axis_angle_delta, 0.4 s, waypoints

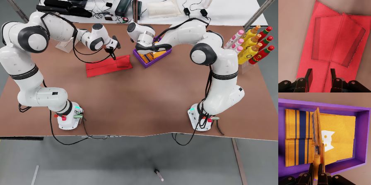R 528 -105 141, 26 -37 -89, 54 -71 45, 11. L 482 206 87, 3 -14 -99, -88 -47 4, 32. Camera -245 -20 1088, 36 -1 -93, 1 -100 1

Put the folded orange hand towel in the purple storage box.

right position: -0.1 1.2 -3.9; rotation: -0.73 -0.68 -0.04 7.8; gripper: 0.0
left position: -2.3 9.1 0.3; rotation: -0.02 0.08 1.00 23.7; gripper: 3.2
